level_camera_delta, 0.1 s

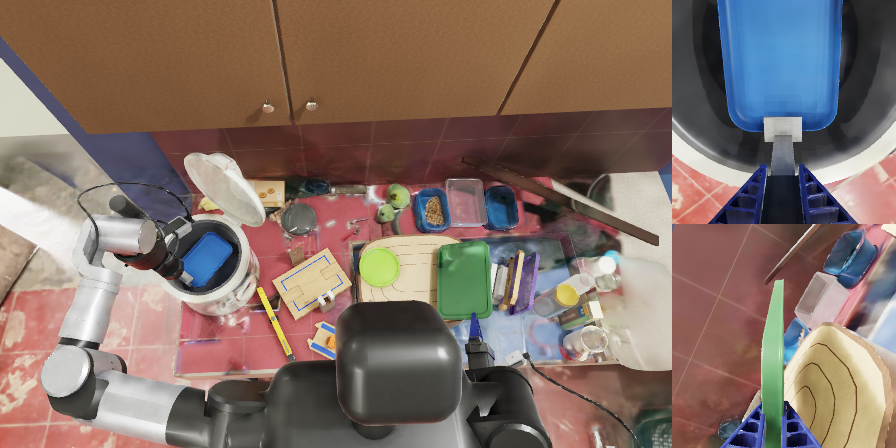R 365 1152 242, 10 7 99, 48 87 -11, 12. L -417 1045 340, 8 99 9, 81 -1 -59, 22. Camera 1307, -1 91 41, 100 1 0

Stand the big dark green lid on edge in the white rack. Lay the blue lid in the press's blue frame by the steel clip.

R505489503499502493488 L501476501500500500478
